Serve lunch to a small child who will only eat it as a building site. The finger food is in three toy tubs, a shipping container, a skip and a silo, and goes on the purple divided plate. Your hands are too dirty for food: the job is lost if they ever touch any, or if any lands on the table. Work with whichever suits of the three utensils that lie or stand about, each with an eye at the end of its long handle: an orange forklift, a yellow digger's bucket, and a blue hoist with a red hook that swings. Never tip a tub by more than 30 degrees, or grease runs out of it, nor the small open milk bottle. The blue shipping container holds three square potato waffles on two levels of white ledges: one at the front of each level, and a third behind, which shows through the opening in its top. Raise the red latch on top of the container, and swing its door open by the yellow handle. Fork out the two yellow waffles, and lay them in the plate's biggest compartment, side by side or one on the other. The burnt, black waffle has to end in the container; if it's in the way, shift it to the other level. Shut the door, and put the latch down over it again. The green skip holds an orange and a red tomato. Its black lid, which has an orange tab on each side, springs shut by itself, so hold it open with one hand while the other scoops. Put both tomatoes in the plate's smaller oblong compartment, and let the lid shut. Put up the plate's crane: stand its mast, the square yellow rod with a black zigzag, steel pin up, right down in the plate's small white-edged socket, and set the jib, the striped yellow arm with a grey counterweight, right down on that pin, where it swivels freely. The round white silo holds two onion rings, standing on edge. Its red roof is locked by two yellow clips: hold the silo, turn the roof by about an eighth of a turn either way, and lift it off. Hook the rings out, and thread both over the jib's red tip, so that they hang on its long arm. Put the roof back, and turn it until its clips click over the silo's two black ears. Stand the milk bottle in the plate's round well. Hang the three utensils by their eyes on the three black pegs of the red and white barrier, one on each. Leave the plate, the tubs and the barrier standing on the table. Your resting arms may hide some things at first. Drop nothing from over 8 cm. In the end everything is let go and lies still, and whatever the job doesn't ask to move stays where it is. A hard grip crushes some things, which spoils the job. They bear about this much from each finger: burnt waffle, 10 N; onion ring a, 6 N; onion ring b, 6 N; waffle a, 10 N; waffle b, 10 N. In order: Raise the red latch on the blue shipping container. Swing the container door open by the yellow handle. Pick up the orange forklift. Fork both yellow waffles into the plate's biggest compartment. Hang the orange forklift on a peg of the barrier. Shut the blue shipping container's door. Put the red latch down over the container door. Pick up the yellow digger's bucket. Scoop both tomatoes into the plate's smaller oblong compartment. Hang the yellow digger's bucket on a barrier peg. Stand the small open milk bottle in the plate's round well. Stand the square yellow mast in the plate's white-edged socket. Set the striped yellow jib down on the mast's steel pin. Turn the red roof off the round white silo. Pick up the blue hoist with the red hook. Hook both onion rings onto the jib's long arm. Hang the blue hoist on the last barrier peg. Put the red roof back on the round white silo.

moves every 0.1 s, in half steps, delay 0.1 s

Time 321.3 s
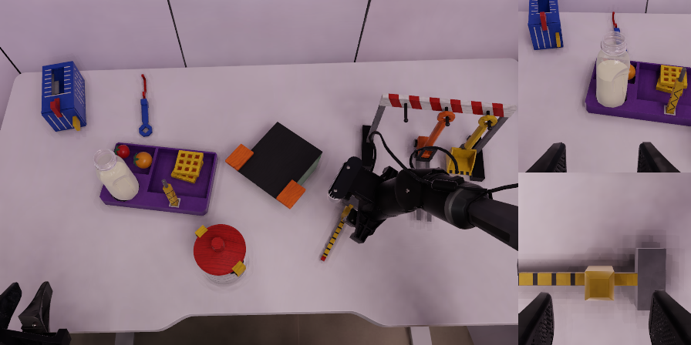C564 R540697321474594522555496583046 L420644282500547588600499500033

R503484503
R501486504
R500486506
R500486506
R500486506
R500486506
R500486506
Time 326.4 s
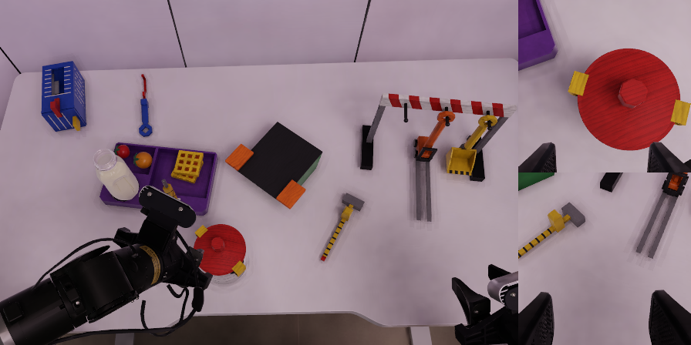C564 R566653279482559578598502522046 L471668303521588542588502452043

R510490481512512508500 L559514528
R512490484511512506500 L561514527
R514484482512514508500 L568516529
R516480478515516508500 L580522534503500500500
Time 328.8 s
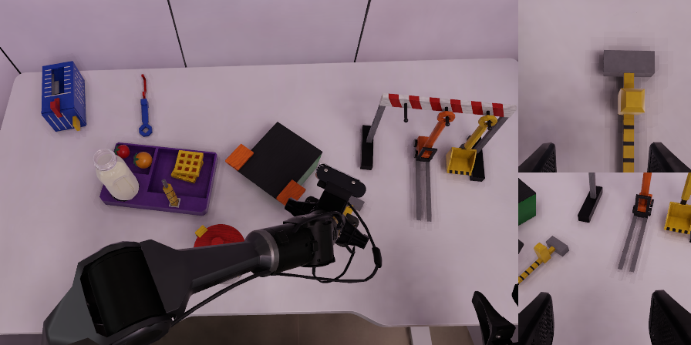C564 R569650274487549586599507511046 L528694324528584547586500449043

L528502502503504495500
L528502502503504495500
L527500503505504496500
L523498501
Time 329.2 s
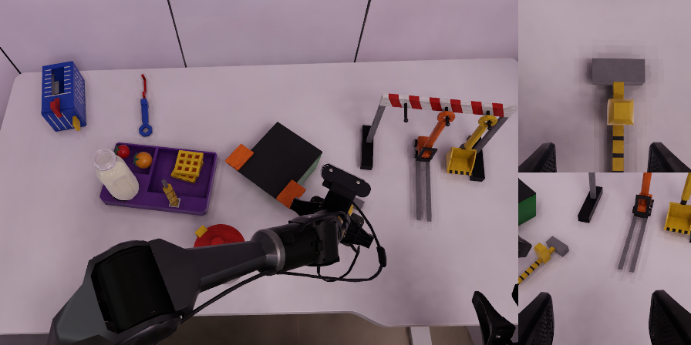C564 R569650274487549586599507511046 L531695324529583547586499449043

L517496498
L514496498
L514494498
L513496497
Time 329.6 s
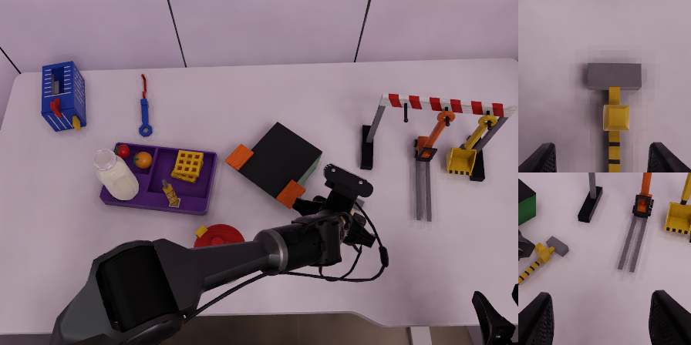C564 R569650274487549586599507511046 L531695324530583548586499448043

L511496498
L511496498
L511496498
L511496498
L511496498
L510496496
L509496498
L509496498
L509496498
L509496498
L509496498
L507498499
L506498500
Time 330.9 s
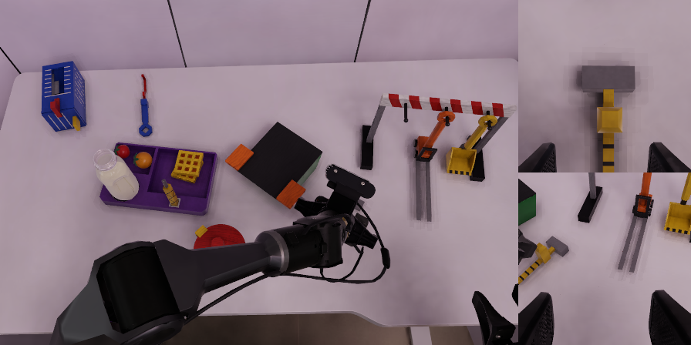C564 R569650274487549586599507511046 L532694324531582548585499448043

hold
hold
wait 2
L507520508
L512534514
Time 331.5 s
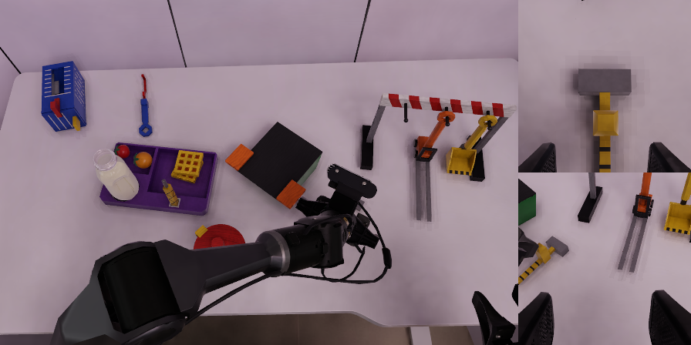C564 R569650274487549586599507511046 L533695324531582548585498447043

L513540518
L510536521
L506526522
L504520520
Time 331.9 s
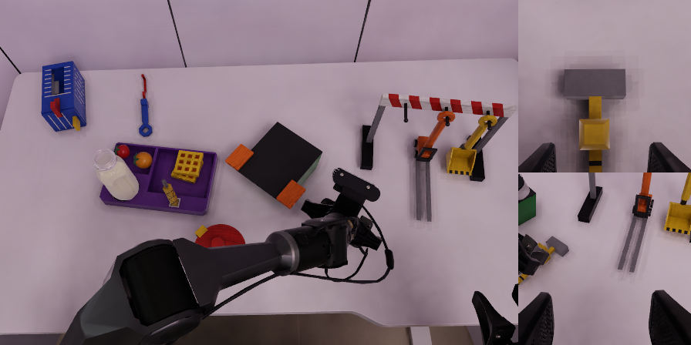C564 R569650274487549586599507511046 L536702326531582547585499447043

L503516519
L502514517
L502512517
L502512517
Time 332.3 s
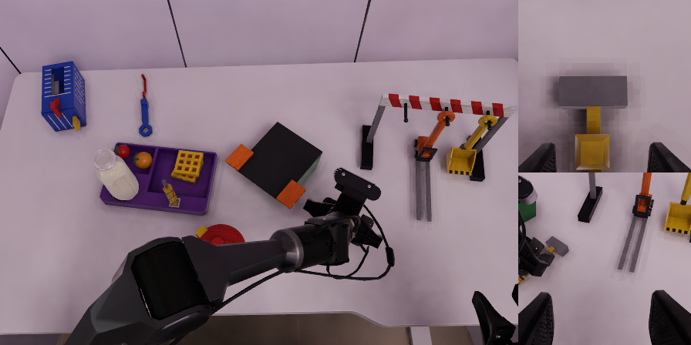C564 R569650274487549586599507511046 L537704327531582547585499447043

L500512516
L498508513
L496502511
L495500510500498500491
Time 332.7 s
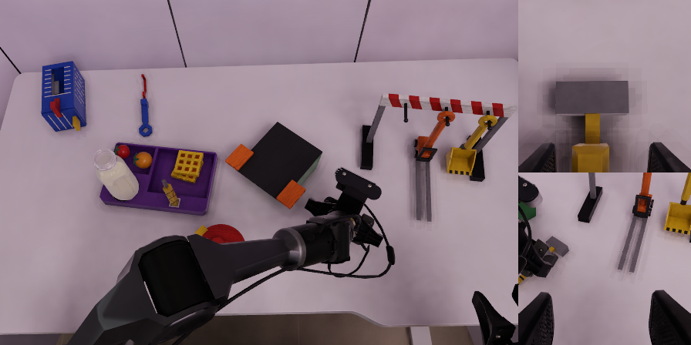C564 R569650274487549586599507511046 L537706328531582547585499447043

L495498510500498500491
L494500508500498500482
L494500508500498500482
L494500508500498500482
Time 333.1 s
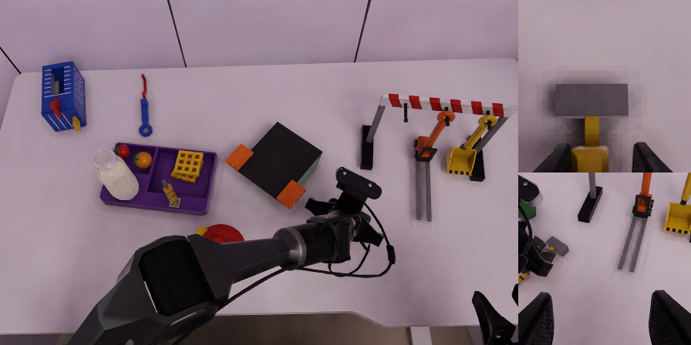C564 R569650274487549586599507511046 L538706329531582548585499447020

L494500508500498500486
L494500508500498500489
L494500508500498500493
L494500505500498500493
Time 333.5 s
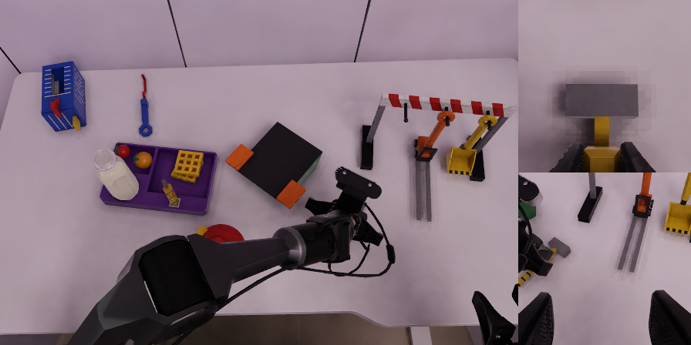C564 R569650274487549586599507511046 L537706329531582548585498447016

L495500504500498500493
hold
hold
hold
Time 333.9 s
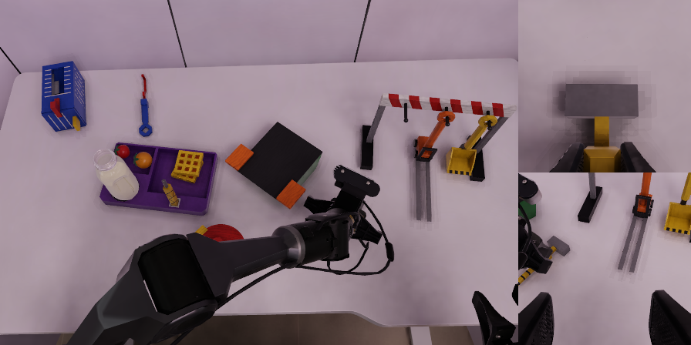C564 R569650274487549586599507511046 L537706330531582548585498448016

L499474498
L497448500
L474426510500502506490
L452412518499502511490
L426412531499502517490
L404418539499502520490
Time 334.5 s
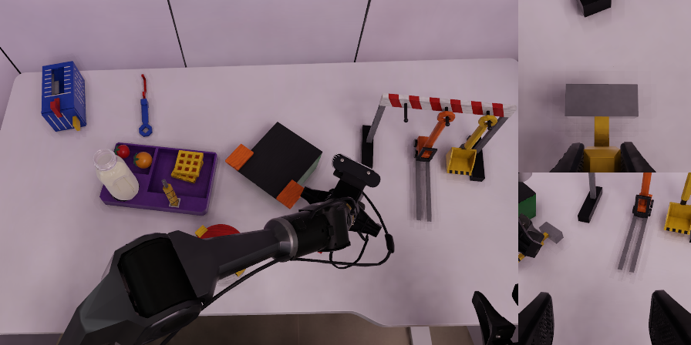C564 R569650274487549586599507511046 L532694332528583547584502446016

L403432532497502518490
L407446521495504515490
L413458513493504514490
L417464506491504511490
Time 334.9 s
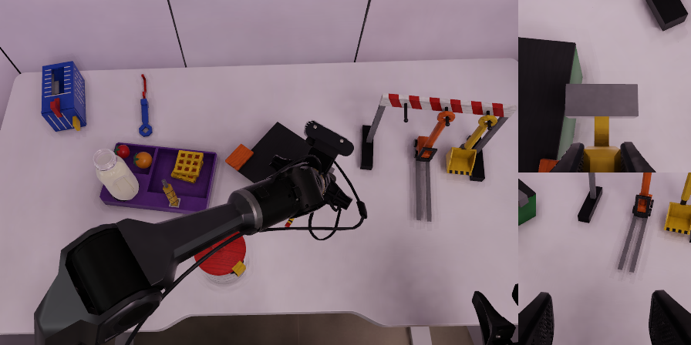C564 R569650274487549586599507511046 L517683339522586547583508445016

L416466504492502509490
L415468503491502508490
L414470499491500505490
L412472497491500502490
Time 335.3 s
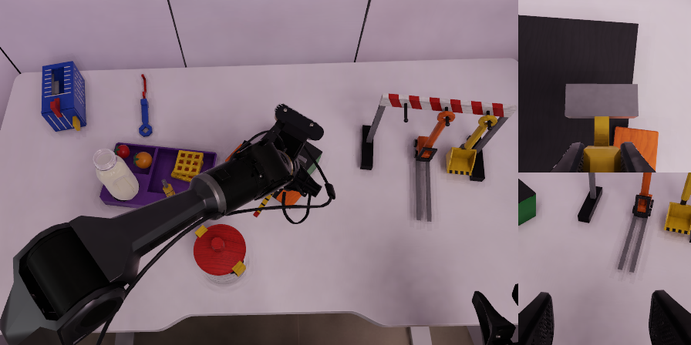C564 R569650274487549586599507511046 L502677341519588544583509445016

L411476493490498501490
L411480490492498499490
L413482489493496498490
L414482487495496497490
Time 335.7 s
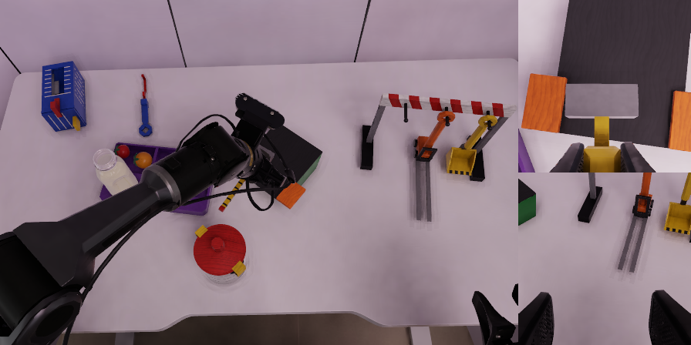C564 R569650274487549586599507511046 L488673341518589541584507447016

L416482489496494495490
L417482487496492493490
L419482489499490490490
L420482488502490490490
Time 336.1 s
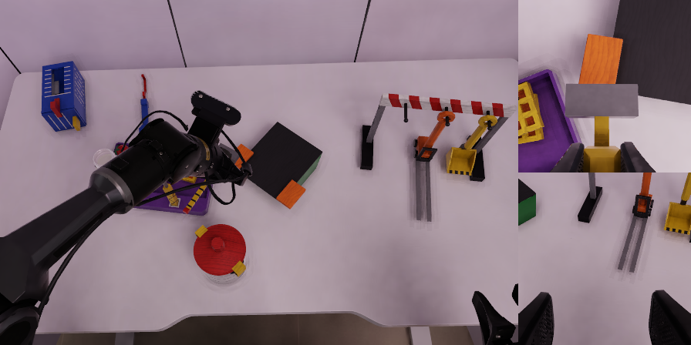C564 R569650274487549586599507511046 L473670340518590540587504451016

L420484488502488490490
L424484489503488492490
L448488492503492492490
L458492494503494492490
